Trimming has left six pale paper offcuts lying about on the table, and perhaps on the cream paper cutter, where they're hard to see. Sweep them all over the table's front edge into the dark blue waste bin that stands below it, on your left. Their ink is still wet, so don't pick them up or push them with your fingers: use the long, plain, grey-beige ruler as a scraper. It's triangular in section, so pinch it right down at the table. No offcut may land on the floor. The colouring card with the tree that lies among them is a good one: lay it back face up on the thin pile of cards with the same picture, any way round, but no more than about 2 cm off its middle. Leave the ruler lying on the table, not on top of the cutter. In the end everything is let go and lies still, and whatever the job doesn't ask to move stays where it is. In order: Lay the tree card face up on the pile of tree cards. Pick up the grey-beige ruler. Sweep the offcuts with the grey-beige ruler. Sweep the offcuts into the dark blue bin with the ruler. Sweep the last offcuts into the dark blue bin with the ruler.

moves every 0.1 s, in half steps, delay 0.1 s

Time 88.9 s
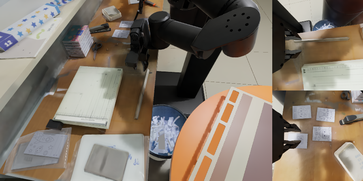C556 R494633522488599490513511598034e552548586 L492633375500600500404500527039e558559328

hold
hold
hold
hold
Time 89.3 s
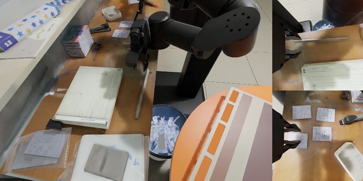C556 R494633522488599490513511598034e552548586 L491633375500600500404500527039e558559328

hold
hold
hold
hold
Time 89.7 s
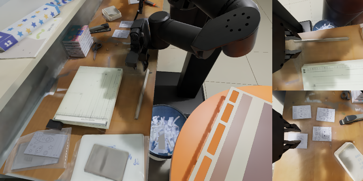C556 R494633522488599490513511598034e552548586 L491633375500600500404500527039e558559328

hold
hold
hold
hold
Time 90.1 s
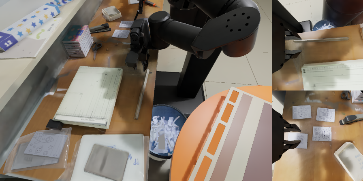C556 R494633522488599490513511598034e552548586 L492633375500600500404500527039e558559328

done
